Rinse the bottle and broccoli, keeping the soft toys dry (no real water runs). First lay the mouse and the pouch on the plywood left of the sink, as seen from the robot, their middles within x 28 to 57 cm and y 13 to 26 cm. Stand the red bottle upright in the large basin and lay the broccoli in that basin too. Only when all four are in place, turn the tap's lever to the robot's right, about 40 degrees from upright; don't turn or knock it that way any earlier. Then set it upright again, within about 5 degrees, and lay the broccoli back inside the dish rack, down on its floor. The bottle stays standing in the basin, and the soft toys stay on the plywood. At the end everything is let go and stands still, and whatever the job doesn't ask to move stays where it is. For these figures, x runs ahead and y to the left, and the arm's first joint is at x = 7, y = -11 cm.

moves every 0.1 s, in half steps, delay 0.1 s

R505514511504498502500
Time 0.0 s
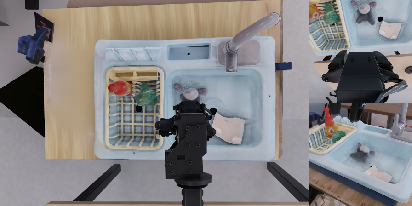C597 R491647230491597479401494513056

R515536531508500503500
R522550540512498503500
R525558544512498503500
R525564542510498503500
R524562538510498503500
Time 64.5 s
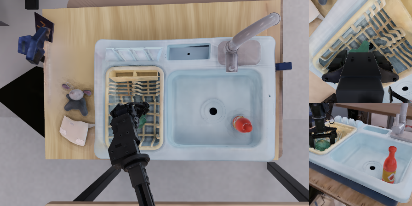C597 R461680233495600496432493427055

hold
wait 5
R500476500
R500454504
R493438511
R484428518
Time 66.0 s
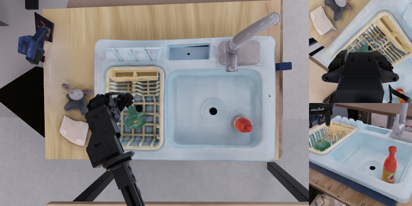C597 R454663239494600496431493428055

R471490513
R475492511
R481492508
R483494508
R489496505
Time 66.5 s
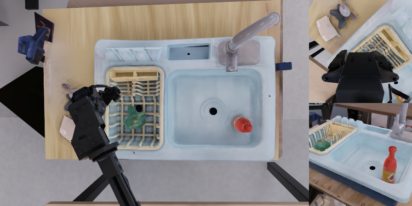C597 R449661242494600496431493428055

R489498505
R487494505
R483494506
R486496504
R492498503
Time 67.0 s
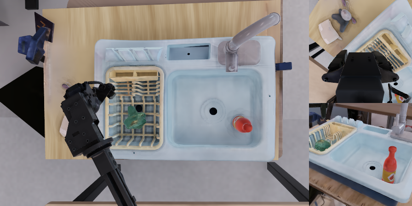C597 R447660243494600496431493428055

R496498500
R496498500
R496498500
R496498500
hold
hold
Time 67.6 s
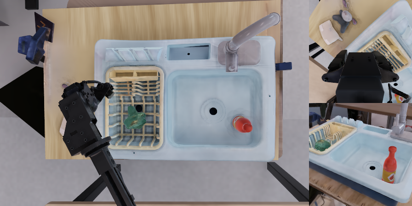C597 R446660243494600496431493428055

hold
hold
hold
hold
hold
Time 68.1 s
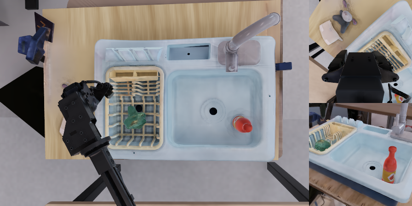C597 R446660243494600496431493428055

hold
hold
hold
hold
hold
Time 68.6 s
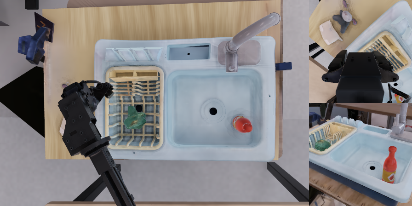C597 R446660243494600496431493428055

hold
hold
hold
hold
hold
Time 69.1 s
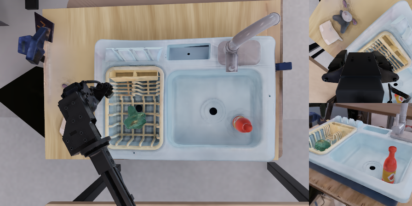C597 R446660243494600496431493428055

done
